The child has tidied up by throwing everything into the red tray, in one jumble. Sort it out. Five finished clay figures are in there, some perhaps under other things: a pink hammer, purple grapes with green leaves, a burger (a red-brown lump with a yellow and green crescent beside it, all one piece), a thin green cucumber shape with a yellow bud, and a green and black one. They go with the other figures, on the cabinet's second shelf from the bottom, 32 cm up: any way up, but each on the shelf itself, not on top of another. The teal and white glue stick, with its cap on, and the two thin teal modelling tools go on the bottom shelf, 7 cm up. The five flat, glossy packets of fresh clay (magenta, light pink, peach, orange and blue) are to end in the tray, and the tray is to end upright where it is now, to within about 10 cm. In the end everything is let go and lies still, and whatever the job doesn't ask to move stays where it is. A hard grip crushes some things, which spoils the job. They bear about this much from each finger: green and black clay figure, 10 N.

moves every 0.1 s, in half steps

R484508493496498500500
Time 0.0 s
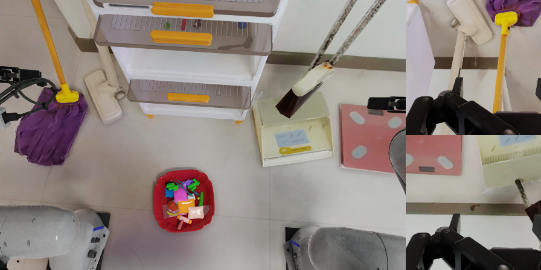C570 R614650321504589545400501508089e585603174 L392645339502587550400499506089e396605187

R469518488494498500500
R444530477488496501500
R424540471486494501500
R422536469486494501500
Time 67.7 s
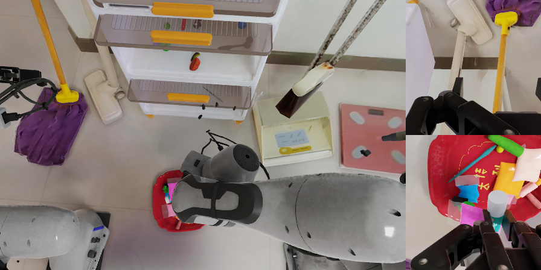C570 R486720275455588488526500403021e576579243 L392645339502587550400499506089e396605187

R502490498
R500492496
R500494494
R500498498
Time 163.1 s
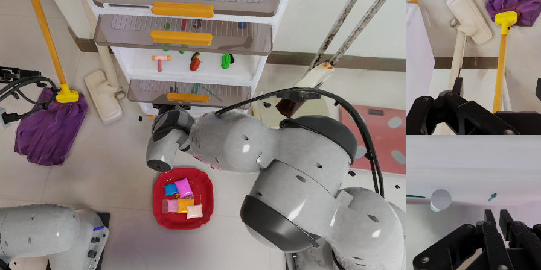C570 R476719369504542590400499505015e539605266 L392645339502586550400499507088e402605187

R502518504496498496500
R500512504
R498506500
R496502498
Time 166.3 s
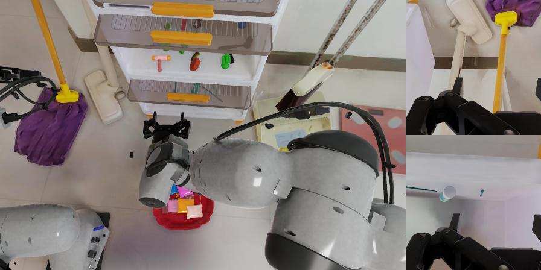C570 R473713345503541591400501503089e543597256 L392645339502586550400499507088e402605187

R511488447
R509488451498502502500
R507488455
R506488462
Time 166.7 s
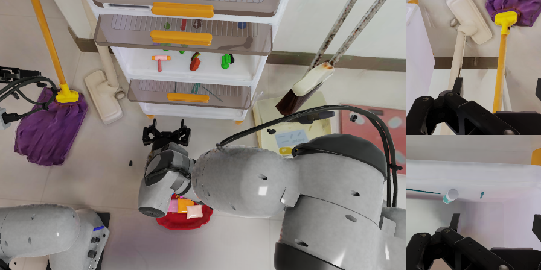C570 R473712338503543590400501503089e545594253 L392645339502586550400499507088e402605187

R506490474
R507490476500502502500
R507492478
R505490476
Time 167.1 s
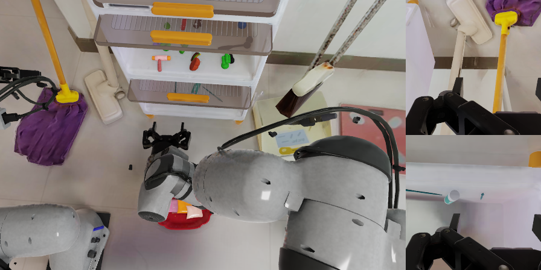C570 R474712335503544590400500503089e546594252 L392645339502586550400499507088e402605187

R504490474
R505490476500502500500
R505490482
R505492488
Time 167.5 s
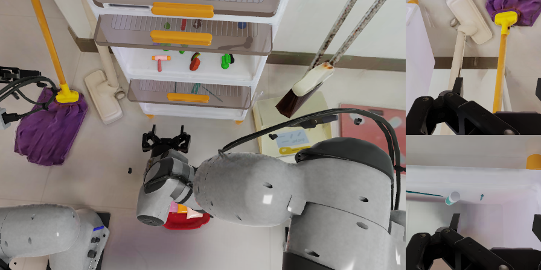C570 R473712332503545589400500504089e546593251 L392645339502586550400499507088e402605187

R505492492
R506492494
R504492494
R502494496
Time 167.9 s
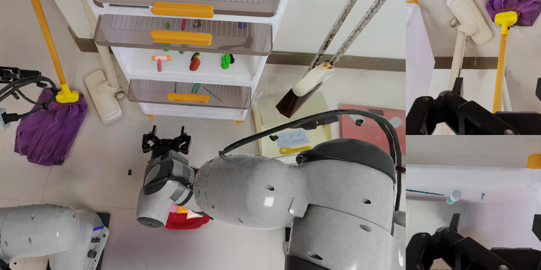C570 R474711331504544590400500504089e547593251 L392645339502586550400499507088e402605187

hold
hold
R500500504
hold
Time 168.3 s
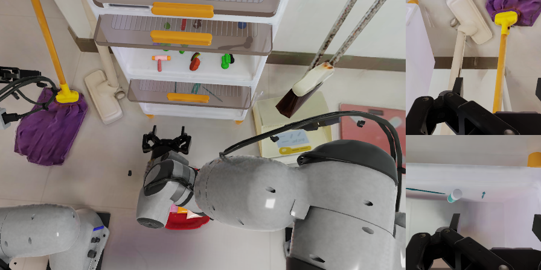C570 R474710331504544590400500504089e547592250 L392645339502586550400499507088e402605187

hold
hold
hold
hold
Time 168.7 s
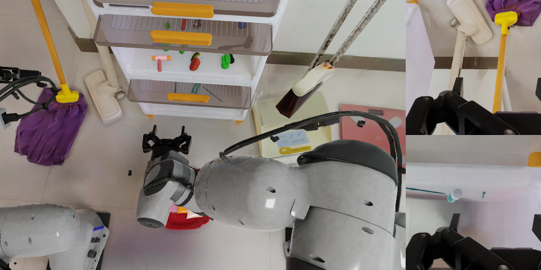C570 R474710331504544590400500504089e547592250 L392645339502586550400499507088e402605187

hold
hold
hold
hold
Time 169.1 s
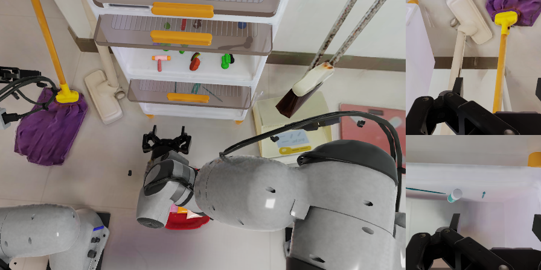C570 R474710331504544590400500504089e547592250 L392645339502586550400499507088e402605187

hold
hold
hold
hold
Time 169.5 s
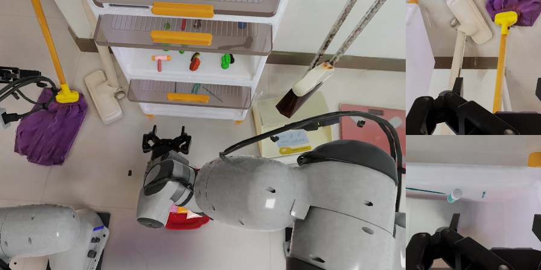C570 R474710331504544590400500504089e547592250 L392645339502586550400499507088e402605187

done
